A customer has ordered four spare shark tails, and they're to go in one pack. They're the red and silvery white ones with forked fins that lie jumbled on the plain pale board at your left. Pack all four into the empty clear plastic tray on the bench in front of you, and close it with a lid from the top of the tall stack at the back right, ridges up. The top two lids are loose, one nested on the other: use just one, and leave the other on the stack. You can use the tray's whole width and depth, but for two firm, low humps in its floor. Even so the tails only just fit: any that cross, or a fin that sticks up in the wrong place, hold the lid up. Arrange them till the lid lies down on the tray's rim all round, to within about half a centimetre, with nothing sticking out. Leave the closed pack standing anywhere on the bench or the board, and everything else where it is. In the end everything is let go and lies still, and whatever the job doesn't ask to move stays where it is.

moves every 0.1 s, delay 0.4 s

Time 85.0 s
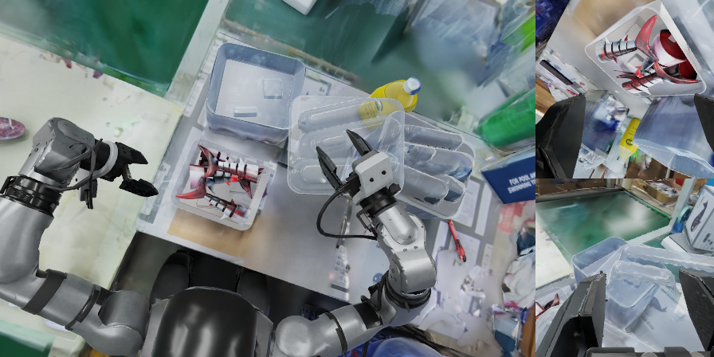C576 R541633291454527584584481552052e578646225 L470672278558580485462544582076e432627243

R480502494505499502490
R481503496505501502490
R479508497504502503490
R473516496502502504490
R481509498503502503490
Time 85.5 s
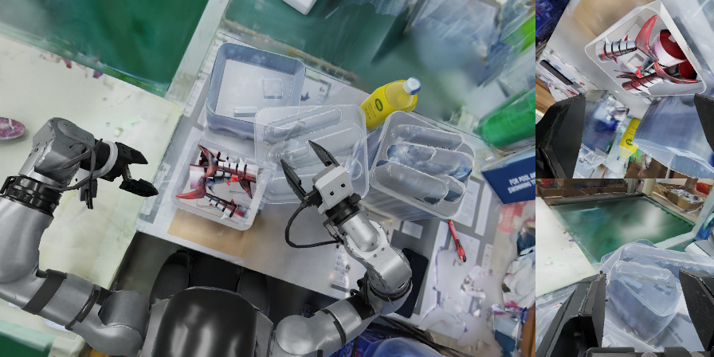C576 R528640287447525581580482558052e576653228 L470672278558580485462544582076e432627243

R483511500502504503490
R482516502501506503490
R477521502500507504490
R484514502501506503490
R486515503500508502490
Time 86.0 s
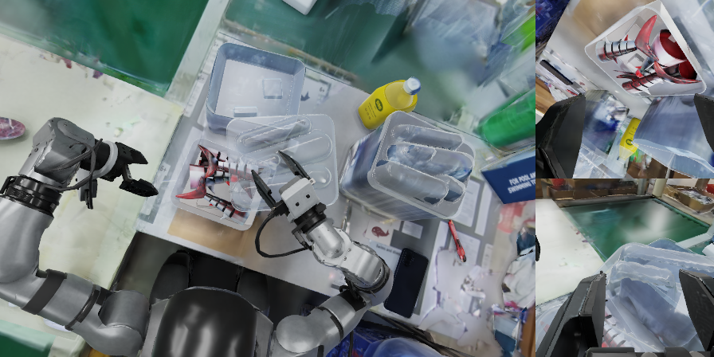C576 R518647285446522581580484557052e573660231 L470672278558580485462544582076e432627243

R486519506500511502490
R481525505499512503490
R489516506500510502490
R490518507500512502490
R488521508499514502490
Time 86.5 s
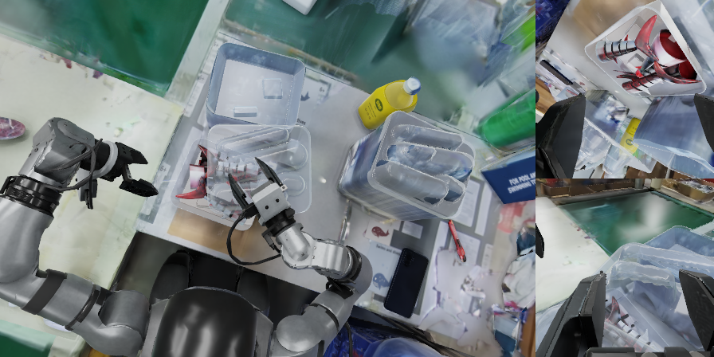C576 R507658284451524583584489553052e566668235 L470672278558580485462544582076e432627243

R485524507498515503490
R492518508499513501490
R495515508500512501490
R497512508500511501490
R496509507500510502490
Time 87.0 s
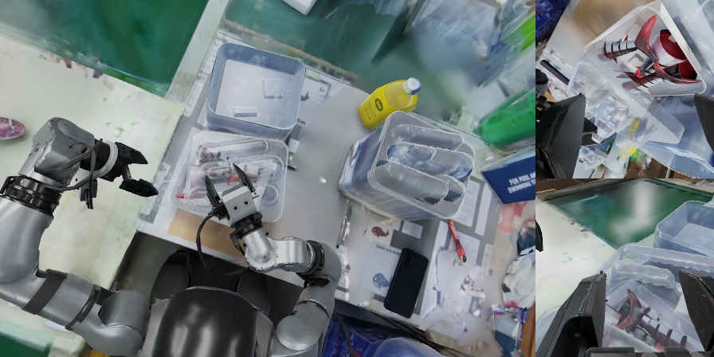C576 R498670284461527588591495541052e555678237 L470672278558580485462544582076e432627243

R498506506501509501490e484509496
R499504505501508501490e486508495
R501503505501507500490
R501503505501506500490
R500503504501506501490
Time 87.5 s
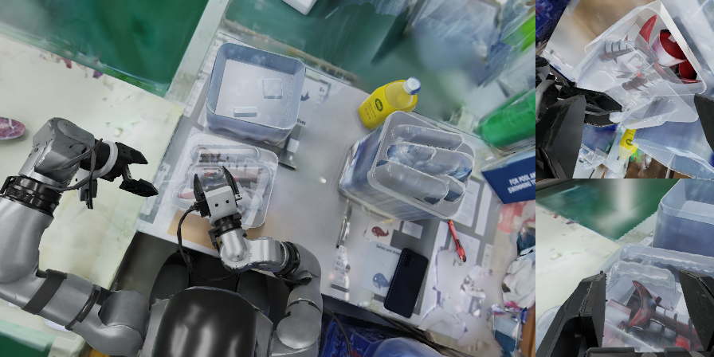C576 R494677286471530591595498531052e546684236 L470672278558580485462544582076e432627243

R500502504501506502490
R500500504502505501490
R502498503502504501490
R502496502502503501490e496502498
R503495502502502501490
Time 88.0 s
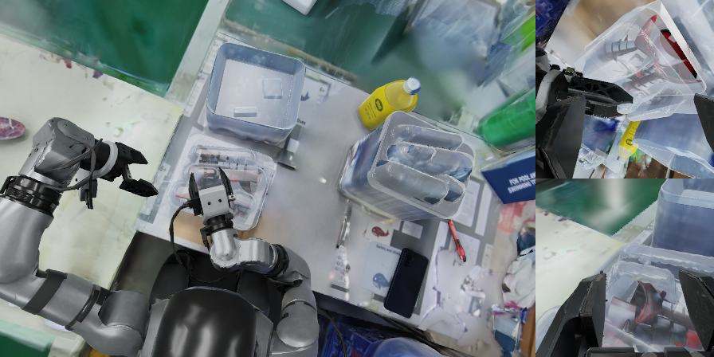C576 R492681286477532592597498525052e542686234 L470672278558580485462544582076e432627243

R504494503502502501490
R505493503503503500490
R504494503503503501490
R503495502502502501490
R500496501
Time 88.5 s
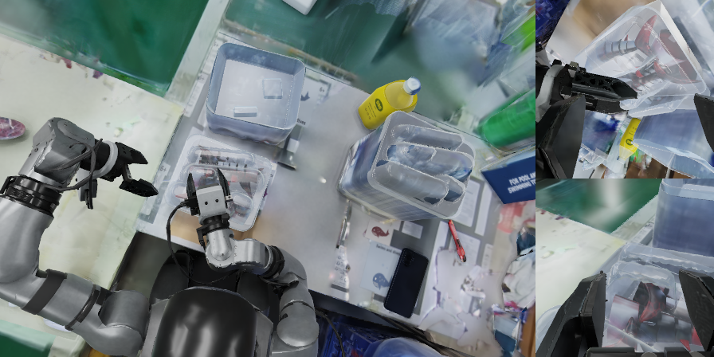C576 R492682286478532592597498524051e540687233 L470672278558580485462544582076e432627243

R500498500
hold
hold
hold
R502506500499501499490
